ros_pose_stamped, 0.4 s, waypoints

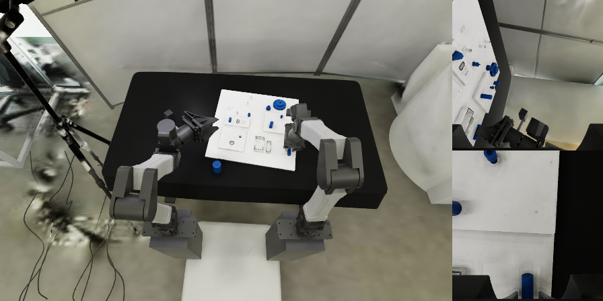R 328 -229 24, 33 -4 -94, -11 -99 0, 25. L 335 81 200, 70 -70 -11, 15 0 99, 44. Camera -175 28 955, 47 2 -88, 2 -100 -1
right_pose: {position: {x: 0.3278, y: -0.2292, z: 0.0235}, orientation: {x: 0.984, y: -0.056, z: 0.171, w: 0.009}}
right_gripper: {position: 0.0253}
left_pose: {position: {x: 0.3353, y: 0.0812, z: 0.1995}, orientation: {x: 0.672, y: 0.318, z: 0.224, w: 0.630}}
left_gripper: {position: 0.0437}

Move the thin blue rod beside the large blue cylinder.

right_pose: {position: {x: 0.3279, y: -0.2294, z: 0.0237}, orientation: {x: 0.984, y: -0.056, z: 0.171, w: 0.010}}
right_gripper: {position: 0.0254}
left_pose: {position: {x: 0.3402, y: 0.0785, z: 0.2022}, orientation: {x: 0.670, y: 0.319, z: 0.220, w: 0.633}}
left_gripper: {position: 0.0441}
